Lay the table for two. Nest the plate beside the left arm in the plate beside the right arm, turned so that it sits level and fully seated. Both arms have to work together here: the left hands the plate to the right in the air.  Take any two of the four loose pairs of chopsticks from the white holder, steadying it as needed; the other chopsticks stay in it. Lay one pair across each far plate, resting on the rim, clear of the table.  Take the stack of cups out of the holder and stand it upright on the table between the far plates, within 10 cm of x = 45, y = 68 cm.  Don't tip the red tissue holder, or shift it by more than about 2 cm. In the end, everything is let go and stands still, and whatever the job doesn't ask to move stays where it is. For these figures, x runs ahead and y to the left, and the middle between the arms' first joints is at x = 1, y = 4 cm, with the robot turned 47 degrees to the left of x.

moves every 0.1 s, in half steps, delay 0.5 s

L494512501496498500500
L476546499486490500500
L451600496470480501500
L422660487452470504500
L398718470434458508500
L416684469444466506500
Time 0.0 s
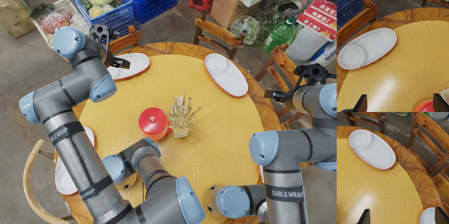C566 R604660336513587547597500474088 L450663376512589544597499477088

L405716447433460512500
L400738419424456521500
L421692429438466517500
L414712399427464527500
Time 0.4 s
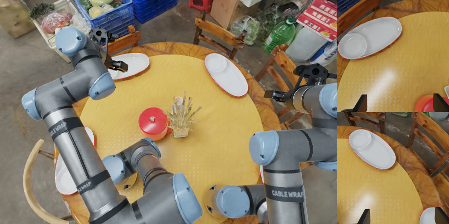C566 R604660336513587547597500474088 L445674376508593535599497484088

L413716371420464535500
L431672391435472530500
L428674367430474538500
L431662353427478547500
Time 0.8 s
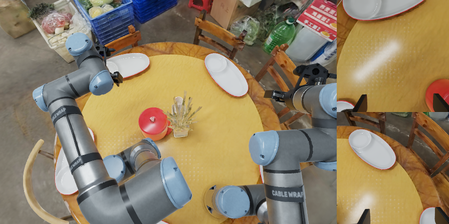C566 R604660336513587547597500474088 L433700370500600509600500502088

L429652337426482553500
L433634335426488557500
L440606346436496554500
L451578373447500546500
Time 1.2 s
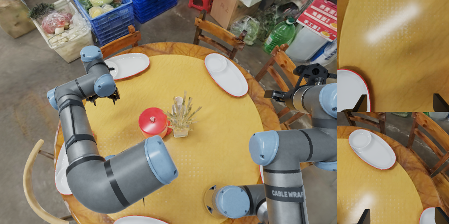C566 R604660336513587547597500474088 L423724357490597478598514514088

L465552405462504535500
L477530440474504523500
L486516465485502514500
L494508483493502507500
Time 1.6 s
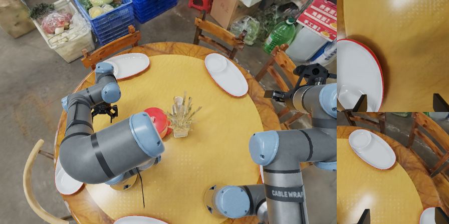C566 R604660336513587547597500474088 L415743339474582448591538515088

L497504492
L500502496
hold
hold
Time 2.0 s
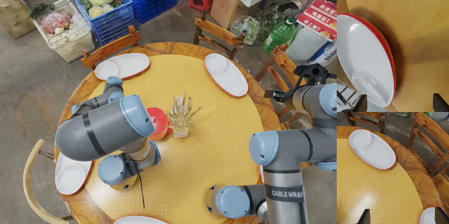C566 R604660336513587547597500474088 L410751326462566435584554506088

hold
L495506493500500500460
L490512485500500500460
L485518478500500500460
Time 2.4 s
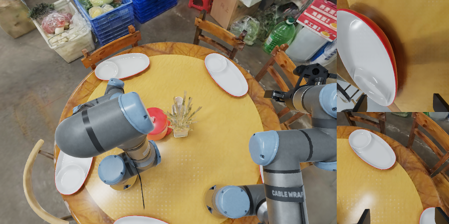C566 R604660336513587547597500474088 L409751325461564434583556504088

L481522472
L480524470500500500460
L480526470500498500467
L480526470500498500477
L480526468500498500477
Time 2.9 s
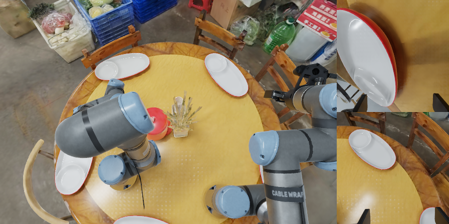C566 R604660336513587547597500474088 L409752324460564434583556504080

L480528468500500500491
L480528468
L480528470
L483526472
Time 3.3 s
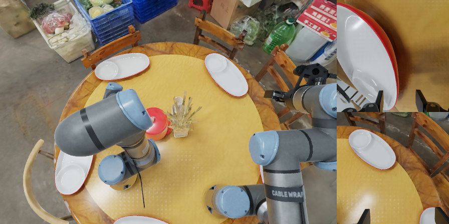C566 R604660336513587547597500474088 L407755320460564434583556504041

L485522478
L490518481
L490514485
L492510487
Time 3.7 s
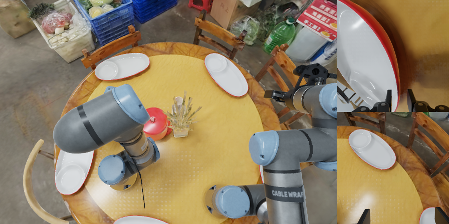C566 R604660336513587547597500474088 L404758317461564434583556504025

L495508491
L495506493
L497506494
L500504496498500500476
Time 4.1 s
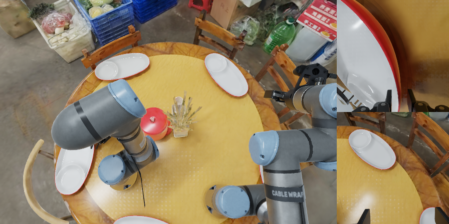C566 R604660336513587547597500474088 L402761314460564434583556504025

L502506498498500500476
L502504498500500500476
hold
L502502500500500500491
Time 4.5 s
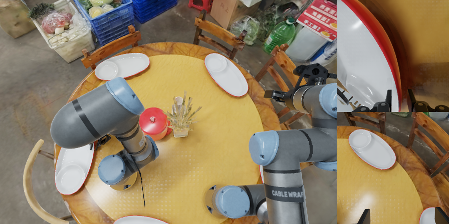C566 R604660336513587547597500474088 L402762313460564434583556504025

L502502500500500500495
L502486500500500500495
L502472500
L502456500
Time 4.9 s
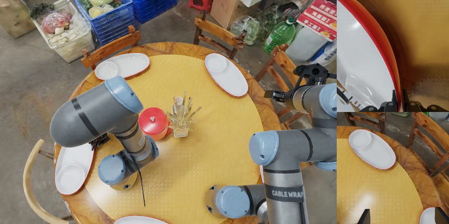C566 R604660336513587547597500474088 L402763312460563434583556504008

L500446502
L498456502
L498468502
L498480502
